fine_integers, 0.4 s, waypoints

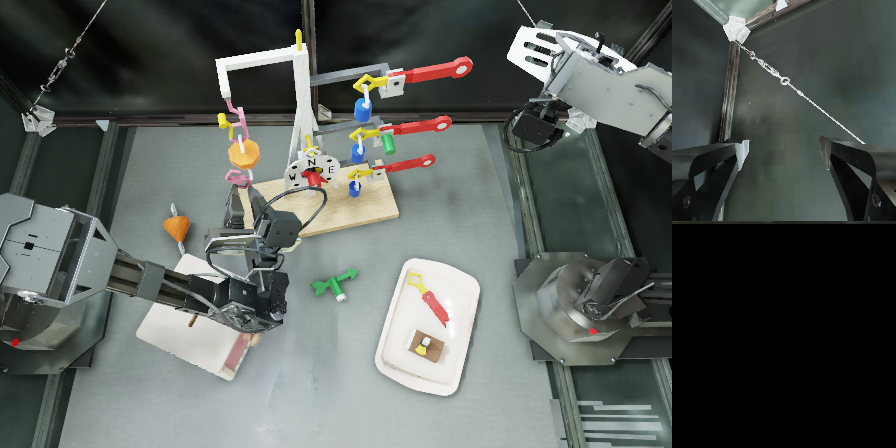R 308 -384 330, 72 -41 -55, 49 87 0, 62. L 171 114 150, 98 22 0, -19 84 51, 17. Camera -196 -27 821, 42 -2 -91, -2 -100 1
30832,-38351,33030,5510,21004,-3018,6172,17102,11368,15014,2526,15793,5943,1669

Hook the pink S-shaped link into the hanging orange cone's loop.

30847,-38346,33012,5508,21007,-3029,6222,16860,11184,15308,2515,15740,5819,264
